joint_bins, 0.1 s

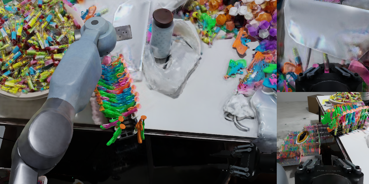R joints -7 16 -36 100 52 -8 -53, 438 -145 96, 15 84 -53, 98 -17 0, 25. L joints -27 -84 89 -19 -36 25 40, 844 210 13, 53 11 -84, -81 -24 -54, 12. Camera 112 24 1093, 46 4 -89, 9 -100 0

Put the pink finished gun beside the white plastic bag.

128 128 128 128 128 128 128 62 128 127 128 130 128 129 128 0
